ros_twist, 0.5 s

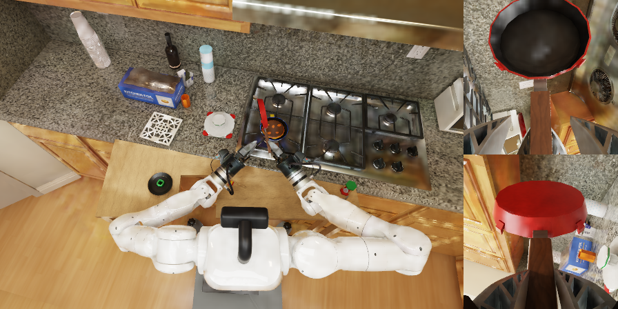R 430 -104 187, 79 60 14, 27 -13 -95, 22. L 428 -48 180, 66 -70 27, -30 8 95, 48. Camera -111 20 1102, 47 3 -88, 3 -100 -1

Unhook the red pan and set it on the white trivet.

right_twist: {linear: {x: 0.000, y: -0.001, z: -0.001}, angular: {x: 0.00, y: 0.00, z: 0.00}}
right_gripper: {position: 0.001}
left_twist: {linear: {x: 0.004, y: -0.018, z: -0.001}, angular: {x: -0.06, y: 0.02, z: 0.01}}
left_gripper: {position: 0.050}
